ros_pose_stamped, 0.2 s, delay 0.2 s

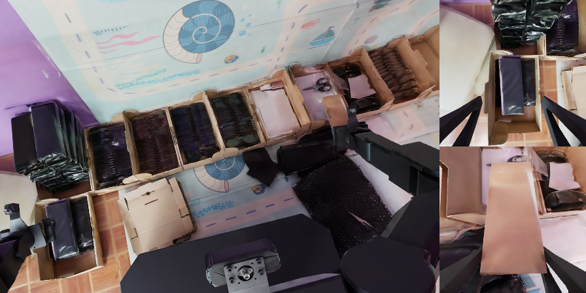R 455 -521 123, 60 -12 -79, -9 -99 9, 66. L 338 526 219, 50 1 -87, 4 -100 1, 86. Camera 96 30 1182, 35 -9 -93, -24 -97 0
right_pose: {position: {x: 0.4550, y: -0.5206, z: 0.1233}, orientation: {x: 0.945, y: -0.029, z: 0.321, w: 0.055}}
right_gripper: {position: 0.0658}
left_pose: {position: {x: 0.3380, y: 0.5258, z: 0.2191}, orientation: {x: -0.966, y: -0.018, z: -0.260, w: 0.001}}
left_gripper: {position: 0.0859}

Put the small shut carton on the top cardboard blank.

right_pose: {position: {x: 0.4436, y: -0.4534, z: 0.1556}, orientation: {x: 0.939, y: 0.063, z: 0.338, w: -0.002}}
right_gripper: {position: 0.0554}
left_pose: {position: {x: 0.3377, y: 0.5275, z: 0.2205}, orientation: {x: -0.965, y: -0.020, z: -0.261, w: 0.003}}
left_gripper: {position: 0.0864}
